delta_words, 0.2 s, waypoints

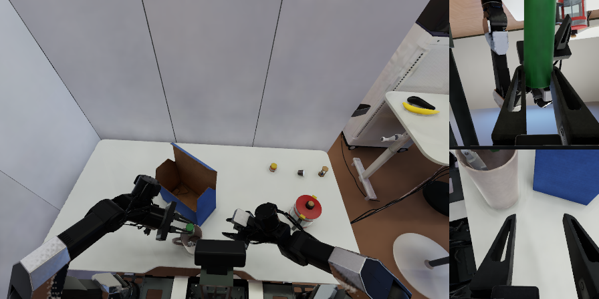R 30 717 233, -80 53 29, 34 0 94, 44. L -92 651 210, 84 53 -9, 17 -11 98, 24. Camera 853, 2 78 62, 100 -3 0

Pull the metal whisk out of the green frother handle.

R right 22 up 3 near 6 tipaway 2 cw 9 tipleft 1 open 1 L left 2 down 33 tipaway 0 close 23
